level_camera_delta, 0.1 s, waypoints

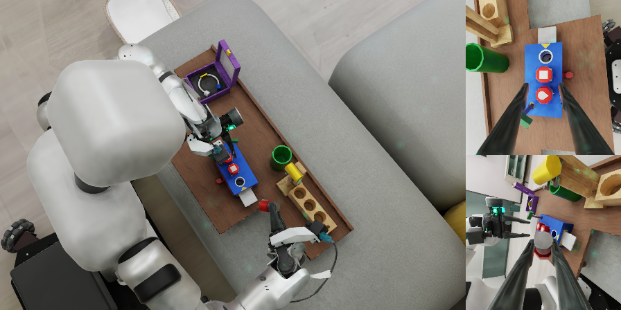R 96 960 177, -17 39 91, 45 85 -28, 19. L -16 994 307, 40 82 -41, -86 18 -48, 37. Camera 1145, 0 95 30, 100 0 0

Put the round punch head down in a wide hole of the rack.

R530504503483495464481 L513511499514499531501
